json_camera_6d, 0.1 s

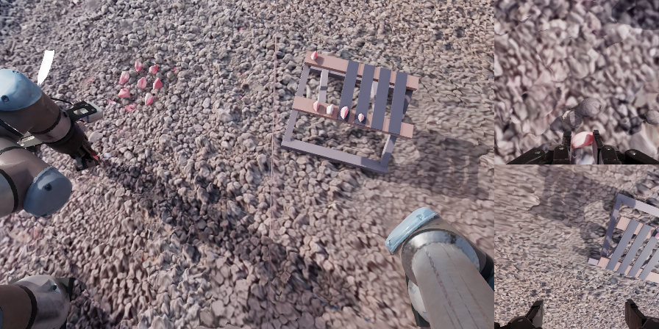R 519 -190 445, -5 -14 99, -100 4 -4, 87. L -414 -17 781, -1 36 93, -40 -86 33, 26. Camera 764, 1 -34 -94
{"right": {"position": [0.519, -0.190, 0.445], "rotation": [0.033, 0.989, 0.142, -0.998, 0.039, -0.042], "gripper": 0.087}, "left": {"position": [-0.414, -0.017, 0.781], "rotation": [-0.918, 0.364, -0.155, -0.396, -0.859, 0.325], "gripper": 0.026}}

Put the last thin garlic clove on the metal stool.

{"right": {"position": [0.519, -0.191, 0.445], "rotation": [0.033, 0.989, 0.142, -0.998, 0.039, -0.042], "gripper": 0.088}, "left": {"position": [-0.411, -0.029, 0.762], "rotation": [-0.918, 0.367, -0.148, -0.395, -0.862, 0.318], "gripper": 0.000}}
